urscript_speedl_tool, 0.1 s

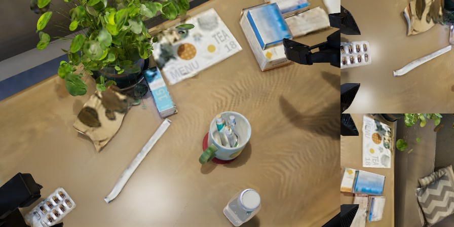R 267 660 454, -39 64 66, 86 0 51, 108. L -246 812 127, 36 88 31, 56 6 -83, 85. Camera 882, 0 92 38, 100 0 0

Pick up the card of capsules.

speedl(in_tool([0.000, 0.000, 0.000, 0.00, 0.00, 0.00]), a=5) # right
rq_move(2) # right
speedl(in_tool([-0.055, -0.010, -0.015, -0.02, 0.07, -0.26]), a=5) # left
rq_move(53) # left
